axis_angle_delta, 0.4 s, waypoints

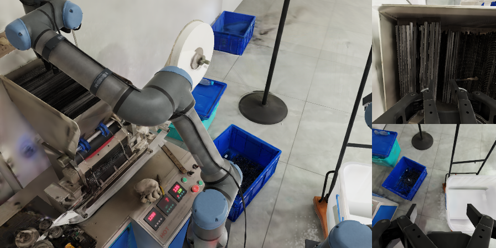R 373 -278 521, 49 1 -87, 2 -100 0, 88. L 277 884 561, 6 15 -99, -26 -95 -16, 33. Camera -536 168 1212, 69 17 -70, 24 -97 0

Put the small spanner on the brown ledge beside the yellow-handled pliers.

left position: -0.4 -0.7 0.6; rotation: 0.03 -0.22 0.97 0.7; gripper: 3.0
